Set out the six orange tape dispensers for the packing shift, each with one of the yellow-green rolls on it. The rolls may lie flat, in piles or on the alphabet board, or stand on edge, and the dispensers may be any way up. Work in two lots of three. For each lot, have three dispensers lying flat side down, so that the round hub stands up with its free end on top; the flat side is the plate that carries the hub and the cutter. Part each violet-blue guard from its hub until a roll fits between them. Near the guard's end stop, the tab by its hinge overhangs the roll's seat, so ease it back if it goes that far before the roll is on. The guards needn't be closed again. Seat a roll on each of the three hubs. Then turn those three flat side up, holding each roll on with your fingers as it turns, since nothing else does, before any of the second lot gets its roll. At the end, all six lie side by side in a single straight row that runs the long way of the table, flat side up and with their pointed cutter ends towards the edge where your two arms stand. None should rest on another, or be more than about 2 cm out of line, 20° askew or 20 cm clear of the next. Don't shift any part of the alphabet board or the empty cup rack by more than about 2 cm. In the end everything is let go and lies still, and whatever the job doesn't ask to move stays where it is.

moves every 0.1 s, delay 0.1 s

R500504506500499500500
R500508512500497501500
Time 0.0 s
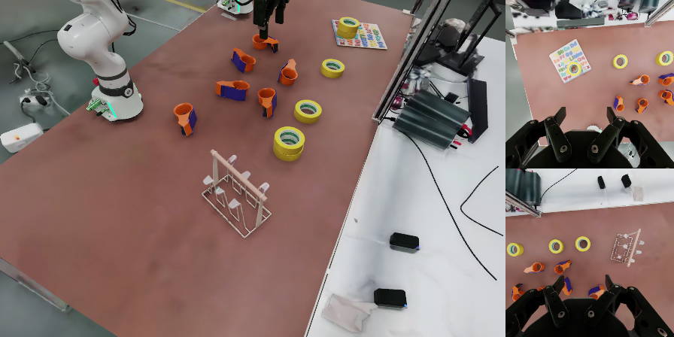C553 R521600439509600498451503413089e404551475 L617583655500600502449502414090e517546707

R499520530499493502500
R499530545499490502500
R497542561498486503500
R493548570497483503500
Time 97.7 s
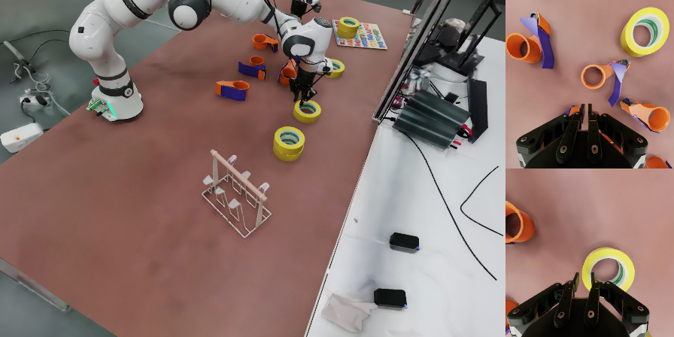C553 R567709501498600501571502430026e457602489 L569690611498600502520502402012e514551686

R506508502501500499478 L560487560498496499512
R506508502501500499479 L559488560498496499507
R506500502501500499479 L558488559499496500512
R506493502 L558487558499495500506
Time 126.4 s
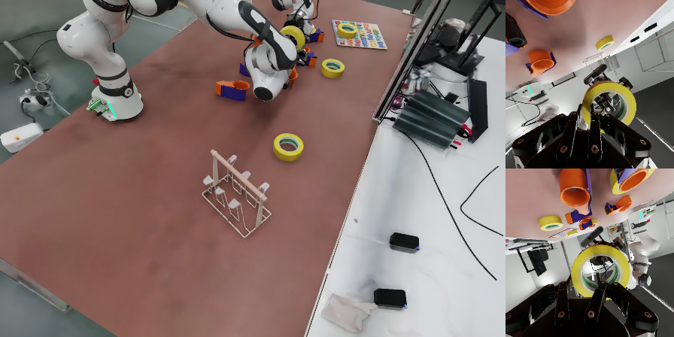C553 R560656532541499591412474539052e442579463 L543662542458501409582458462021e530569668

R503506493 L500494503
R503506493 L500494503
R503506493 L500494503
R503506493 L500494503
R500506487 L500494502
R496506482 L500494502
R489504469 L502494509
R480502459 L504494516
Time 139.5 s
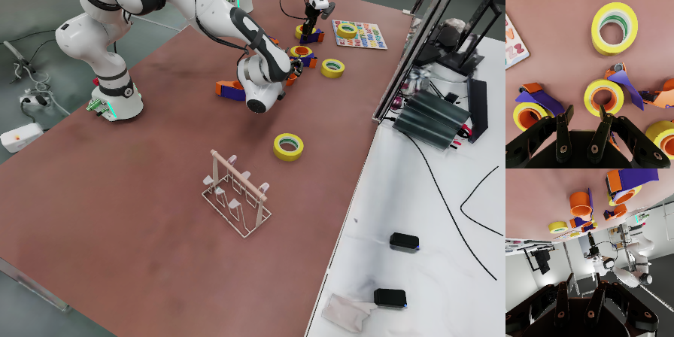C553 R554657516541500591412474540052e438576458 L587696615501600502452502412062e518556678

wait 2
R494498500498501496500 L499511499
R488496500496501491500 L499522500
R470491499491500480500 L500534500498500501500
R453486498487500470500 L500541501
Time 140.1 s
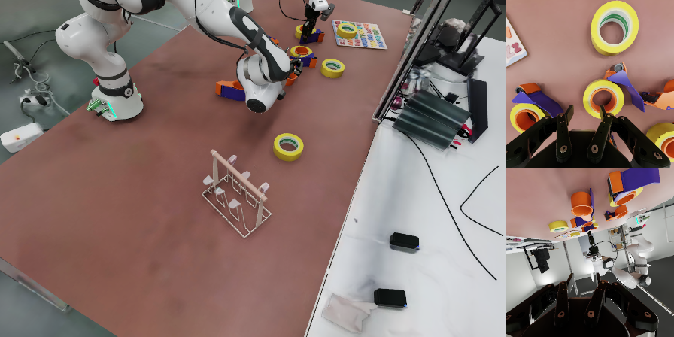C553 R553657517541501591411479540052e437575459 L587698615502600501453502412062e518557676

R445482498486501466508 L501542502498502500500
R443480499486501466508 L501539502
R460483508490501475512 L501529501498502500500
R478485518494502483505 L501520500498502501500
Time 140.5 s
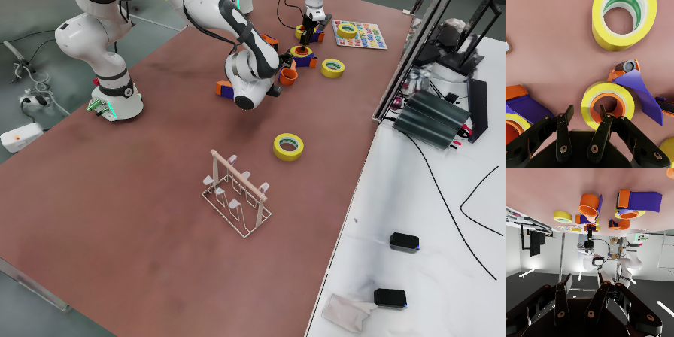C553 R540654517540502592409513540060e431569460 L587711615502600500453501412062e522562670

R493488521498502490500 L501509499498502501500
R503492520500503493500 L502502498498502501500
R506496512501503496500 L502498498498502501460
R506497505501504497500 L501498498498502501460
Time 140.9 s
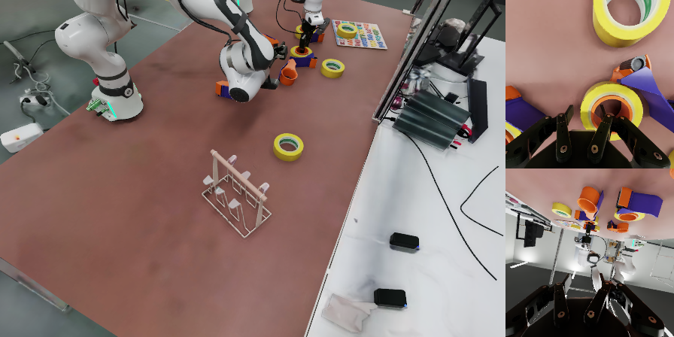C553 R536652523539502592410524537065e427565463 L587715616502600500453501412061e523565668

R506497500502504497500 L500498498499502501460
R506496498502504497500 L500498498499502501460
R505496498502504497500 L500499499499502501473
R505496498502504497500 L500499499499502501473
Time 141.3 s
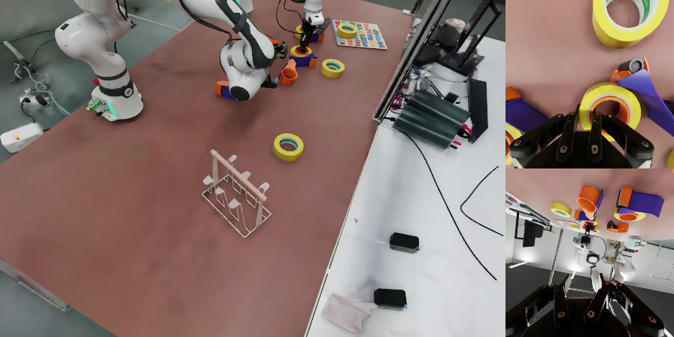C553 R536652524539503592410524537065e427565464 L587715616503600500453501412028e523565668

R505496498502504497500 L500499499499502501473
R505496498502504497500
R505496498502504497500
R503497498502503498500
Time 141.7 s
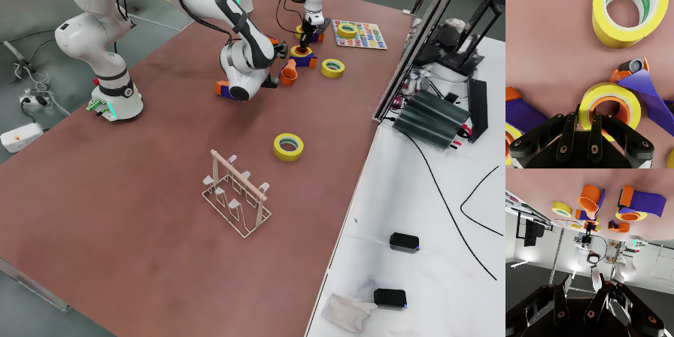C553 R536651524540502592411525538065e427565464 L587715616502600499452501412028e523565668

R501498499
L499499499
L499499499
L499499499
